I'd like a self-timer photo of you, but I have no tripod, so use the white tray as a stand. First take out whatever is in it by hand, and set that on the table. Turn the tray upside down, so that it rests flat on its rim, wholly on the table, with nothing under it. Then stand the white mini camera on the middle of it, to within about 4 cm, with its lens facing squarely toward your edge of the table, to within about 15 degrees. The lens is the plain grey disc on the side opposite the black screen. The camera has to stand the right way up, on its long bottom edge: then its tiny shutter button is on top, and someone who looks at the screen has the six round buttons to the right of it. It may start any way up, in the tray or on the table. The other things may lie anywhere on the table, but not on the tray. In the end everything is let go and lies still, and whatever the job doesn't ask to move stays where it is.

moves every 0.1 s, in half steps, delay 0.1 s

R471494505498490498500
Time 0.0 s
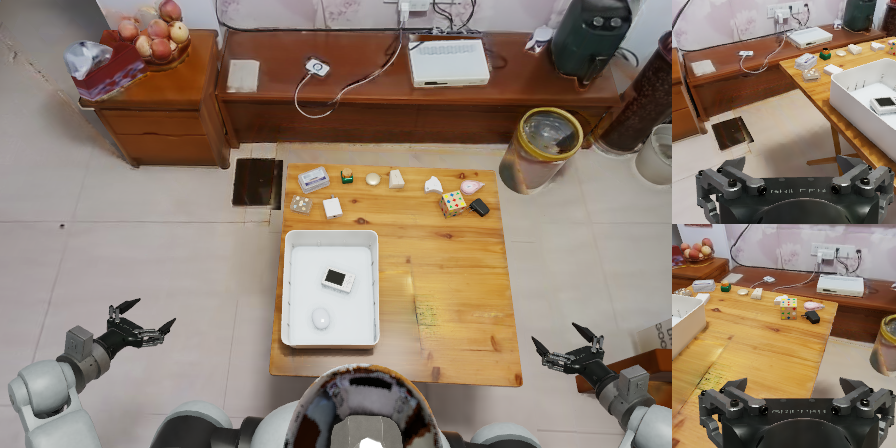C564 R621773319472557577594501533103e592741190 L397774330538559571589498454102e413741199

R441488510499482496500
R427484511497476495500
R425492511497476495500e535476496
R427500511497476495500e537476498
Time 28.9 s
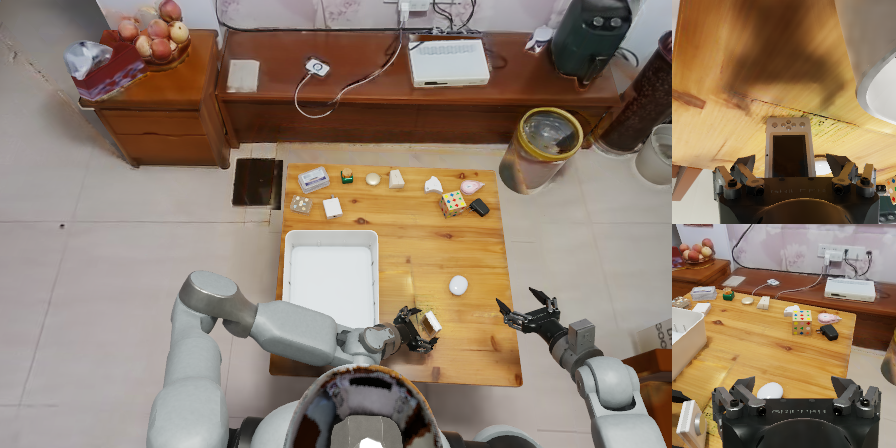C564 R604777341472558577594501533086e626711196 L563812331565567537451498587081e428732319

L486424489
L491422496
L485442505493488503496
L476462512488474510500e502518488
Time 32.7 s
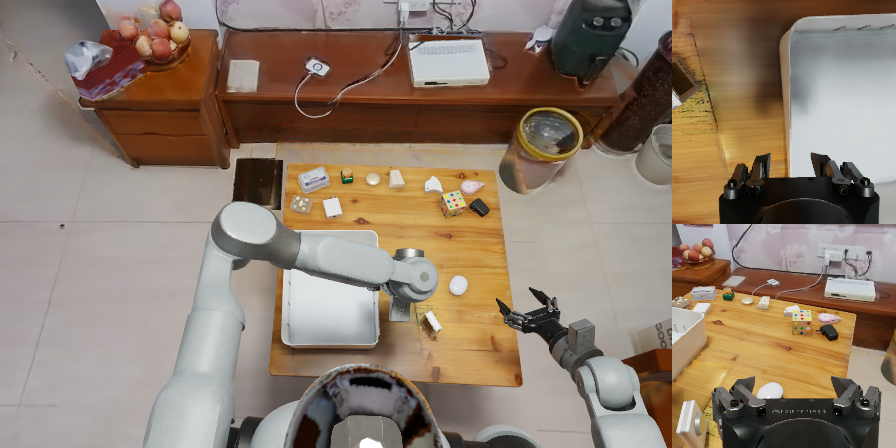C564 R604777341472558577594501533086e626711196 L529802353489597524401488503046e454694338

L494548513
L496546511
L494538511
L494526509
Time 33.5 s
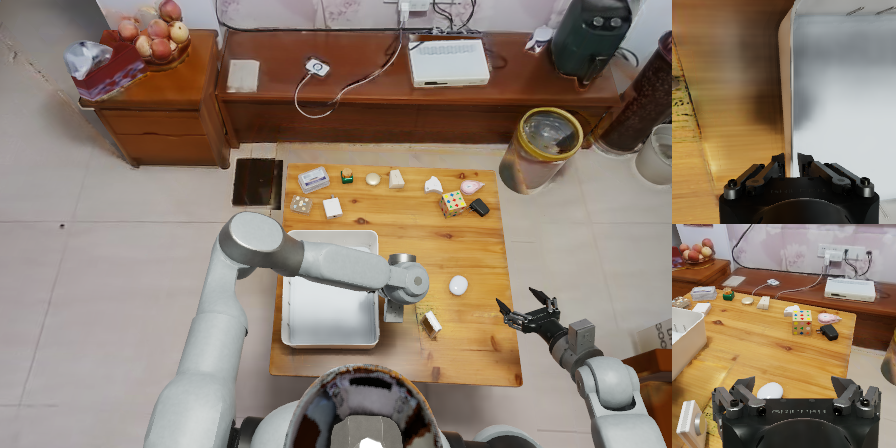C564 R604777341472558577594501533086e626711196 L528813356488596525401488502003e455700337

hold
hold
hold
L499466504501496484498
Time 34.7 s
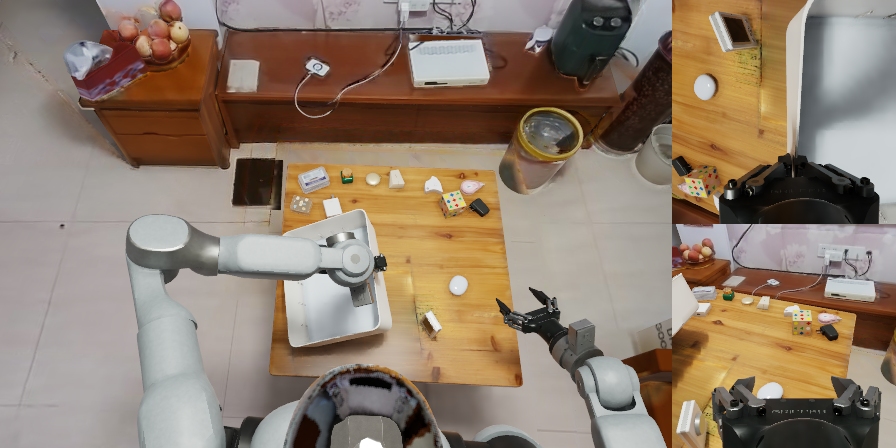C564 R604777341472558577594501533086e626711196 L527782361533589531409539486003e414696329

L504436509509490461498
L504442511509490461498e428530448
L502448513511488463498e437534446
L504452509511488463498
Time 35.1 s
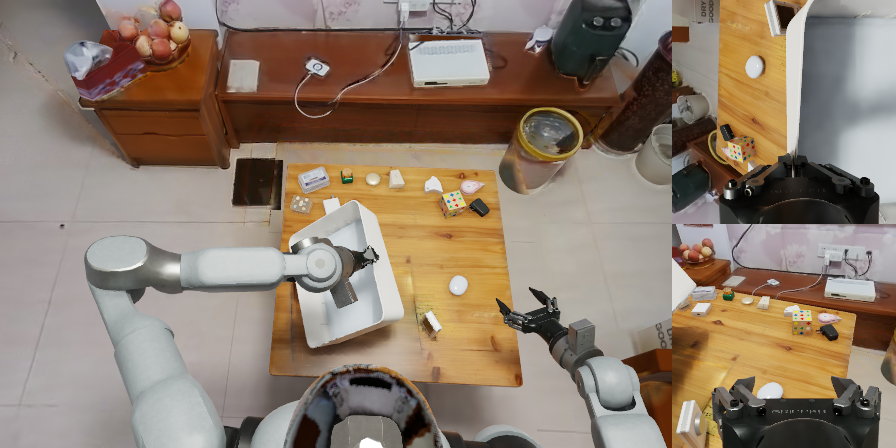C564 R604777341472558577594501533086e626711196 L527771364553575541425563482003e399701319

L504454509513490464498
L502460513513490464498
L499466514513488464498
L499474514515488464498e473552446
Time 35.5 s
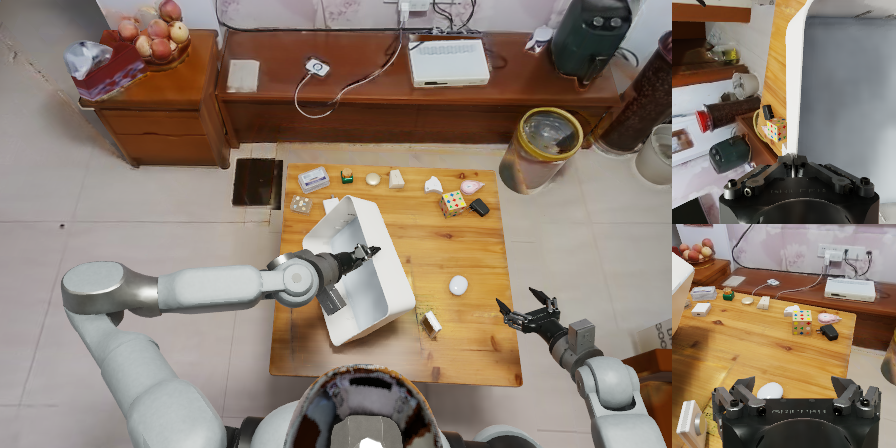C564 R604777341472558577594501533086e626711196 L527764366566555551446582482003e390708309

L502478513517488464498e481558446
L498486514515486464498
L494490519516486466498
L492492521518488467498
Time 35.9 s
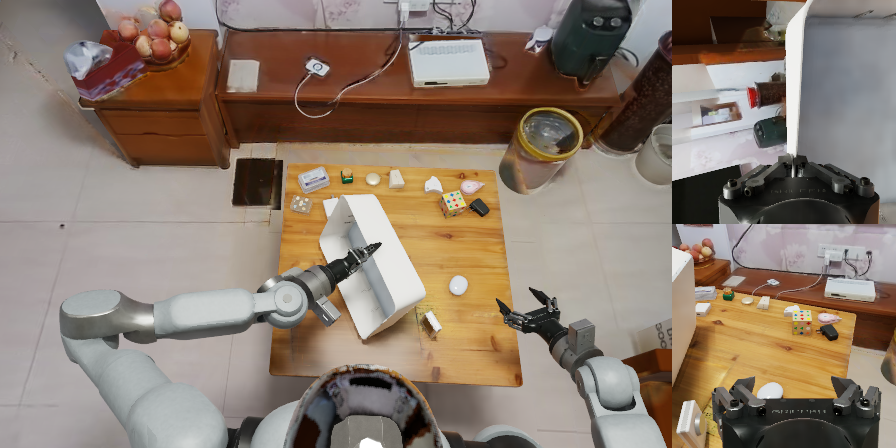C564 R604777341472558577594501533086e626711196 L527762368572530562470595489003e388719299

L496488520518488467498e512566455
L496486522520486467498e520574455
L494484521520486467498
L494494521520486469498
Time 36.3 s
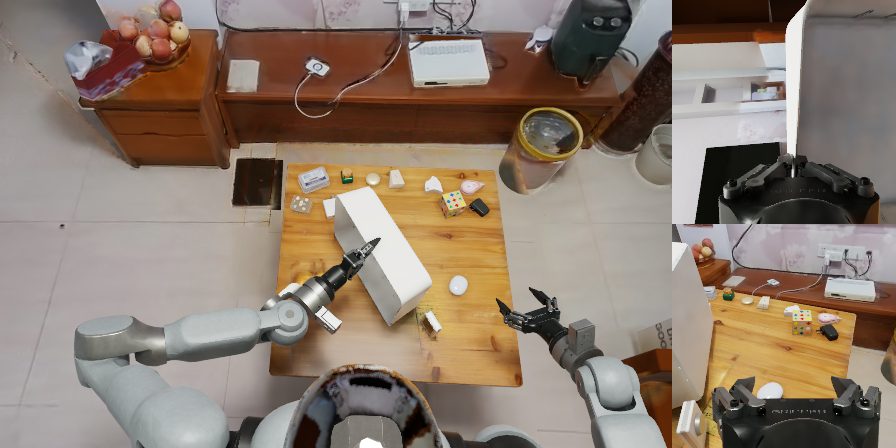C564 R604777341472558577594501533086e626711196 L526759370571503571495600501003e392732291

L494500521522486469498
L494514519522488469498e557582453
L492522521519490473498e559576452
L489520518513490484498
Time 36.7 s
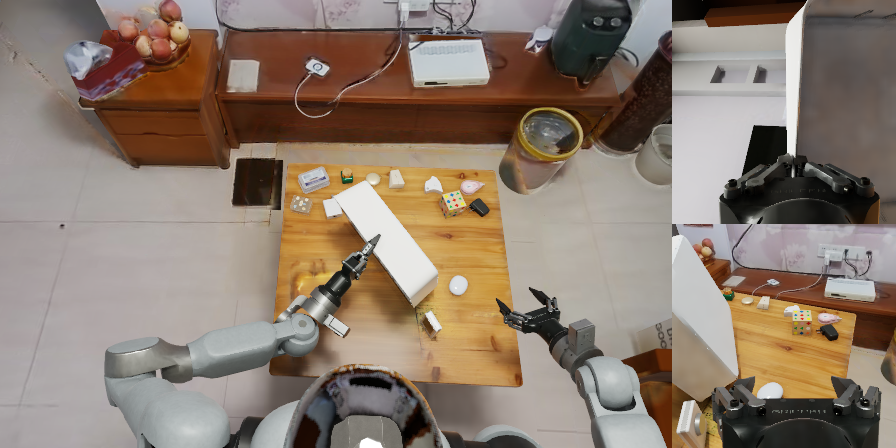C564 R604777341472558577594501533086e626711196 L526762372563477574517597515003e400745285

L489512516510494490498
L494508511510498490498
L494512511508498491498
L494512509508498491498
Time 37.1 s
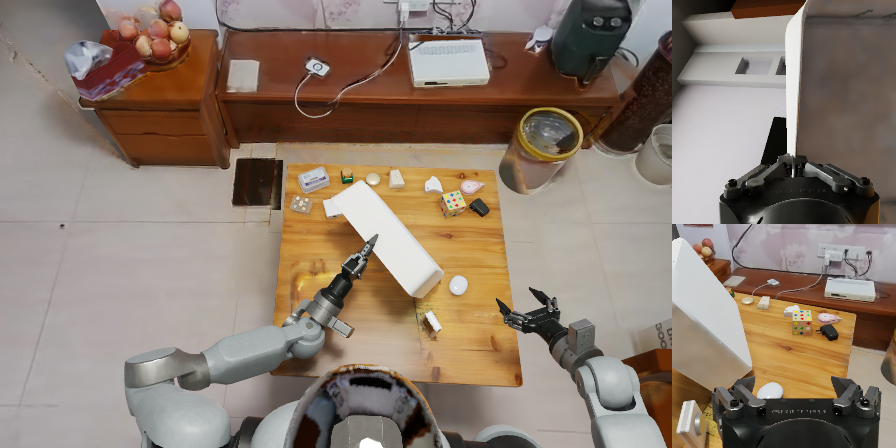C564 R604777341472558577594501533086e626711196 L526763374559468574524595522003e408752281

L494512509507498493498e525520486
L494512509505498493498e524518488
L494512509505498493498
L497508508505500497498
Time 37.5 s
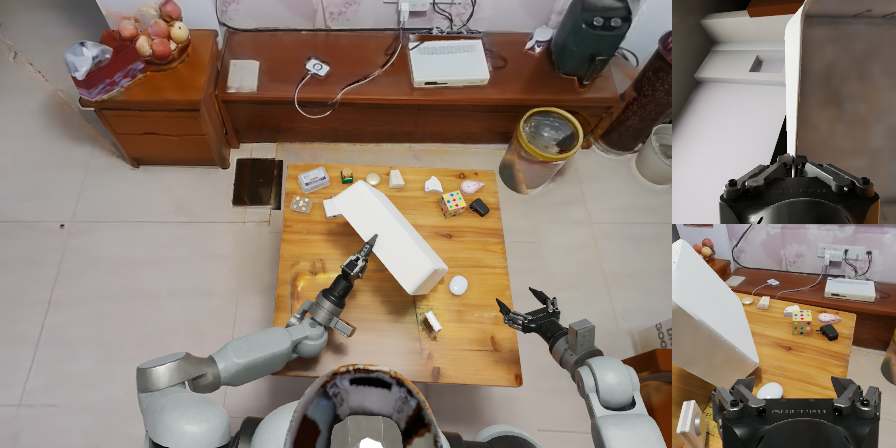C564 R604777341472558577594501533086e626711196 L525765375557461572530592526003e412755280

L497504506
L495502503
L497500504
L497500504
L497500504
L497500504
L497500504
L497500504
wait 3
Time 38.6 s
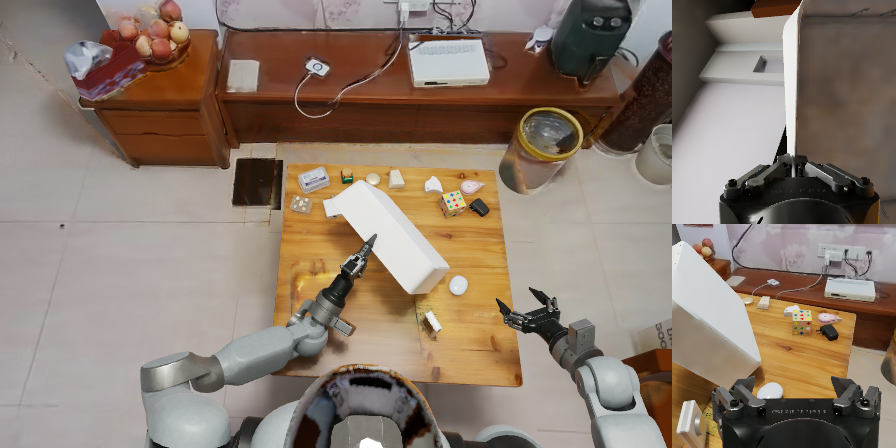C564 R604777341472558577594501533086e626711196 L525766375557460572530592527003e413755280

L496498497502500500514
L495496493502502502508
L493498484504508509515
L492498476508514514510
L488506467511518518517
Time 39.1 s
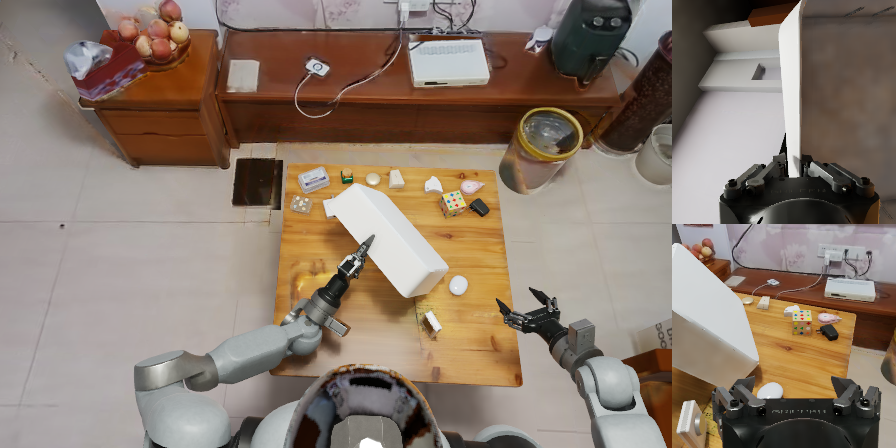C564 R604777341472558577594501533086e626711196 L523766373563461567525592529018e408752281

L485512461515522521512
L480522456514522523517
L476528455514520523512
L474534453512522523518
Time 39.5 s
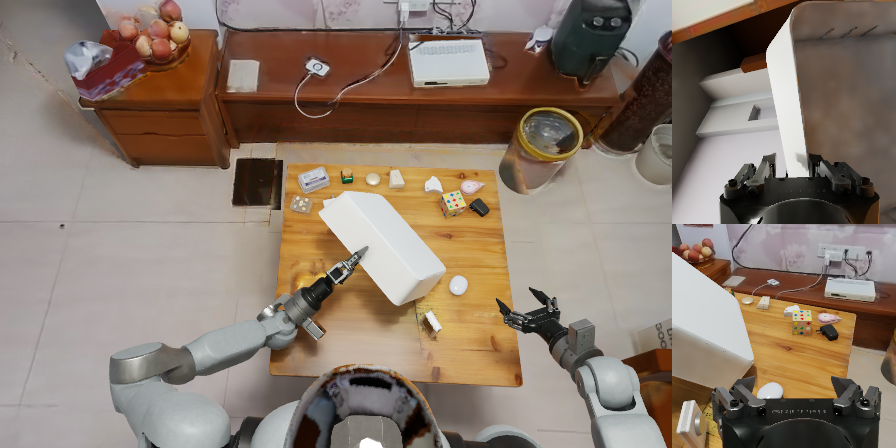C564 R604777341472558577594501533086e626711196 L519770365578467552514592537038e399744283

L474536453512522523512
L475540457514520523517
L477542457514520523512
L479544458512522524518
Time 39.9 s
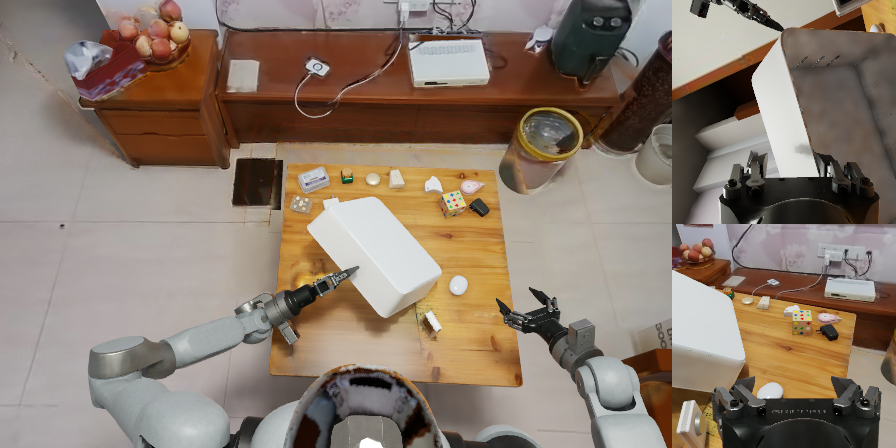C564 R604777341472558577594501533086e626711196 L514778355590477536505589545058e392738285

L479546460512522524513
L480548462512520523518e490488500
L480550462512520523512e492492501
L482552466512520523517
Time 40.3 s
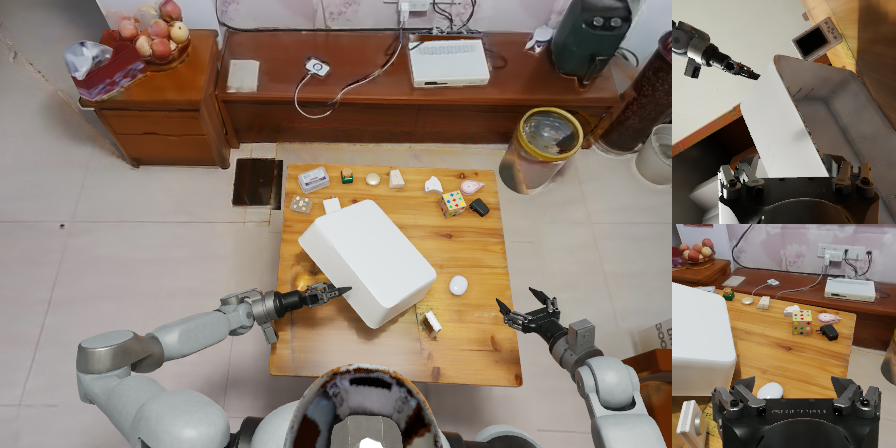C564 R604777341472558577594501533086e626711196 L510789347598492519496584554079e389733287

L483552471514520523512
L485554469514520523518
L485556469512520523513
L487556473511518520508
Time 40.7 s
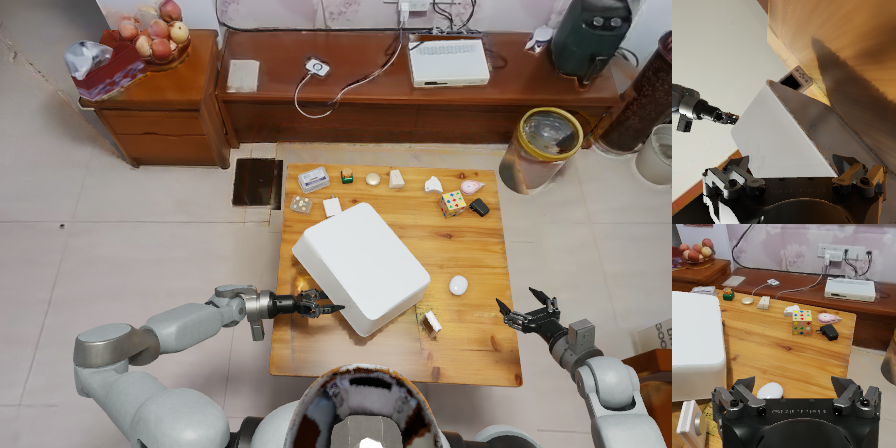C564 R604777341472558577594501533086e626711196 L506801340600508504491577564100e389731289

L487556479511518518500
L494548487505510517500
L497538495501502518500
L501528492498500520500
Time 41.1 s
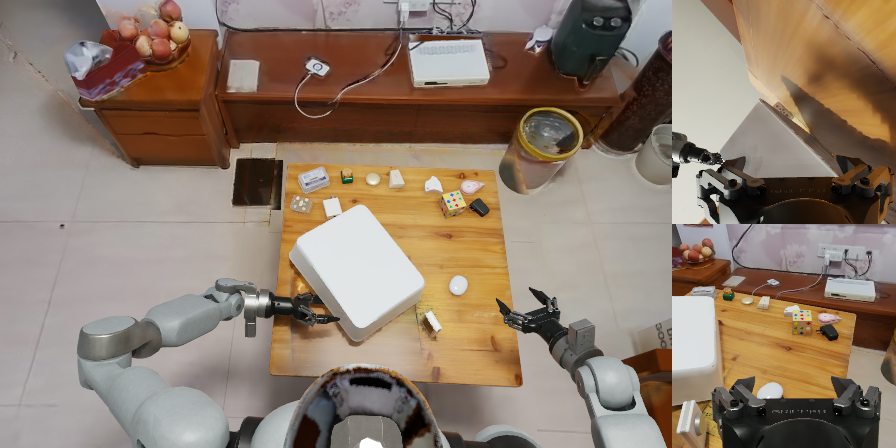C564 R604777341472558577594501533086e626711196 L504812338597523498485571568101e389729292

L506518491498502520500
L497508483500502520500
L487500479501502518500e471474483
L491494480498502510500e478484484
